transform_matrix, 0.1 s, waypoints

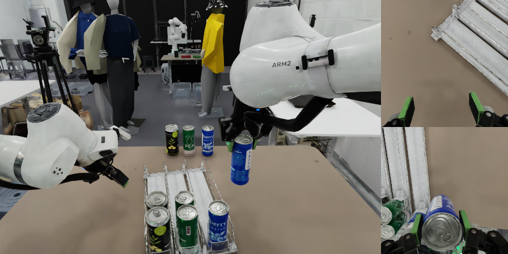R 400 -148 263, 25 5 -97, 19 -98 0, 53. L 471 231 102, 47 -17 -87, -53 -84 -12, 81. Camera -153 -26 581, 90 2 -43, 1 -100 -2
right matrix: 0.949 0.190 0.254 0.400 0.183 -0.982 0.048 -0.148 0.258 0.001 -0.966 0.263; gripper: 0.053
left matrix: 0.708 -0.530 0.467 0.471 -0.516 -0.839 -0.171 0.231 0.482 -0.120 -0.868 0.102; gripper: 0.081

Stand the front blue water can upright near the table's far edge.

right matrix: 0.946 0.186 0.265 0.417 0.181 -0.983 0.041 -0.153 0.268 0.009 -0.963 0.257; gripper: 0.033
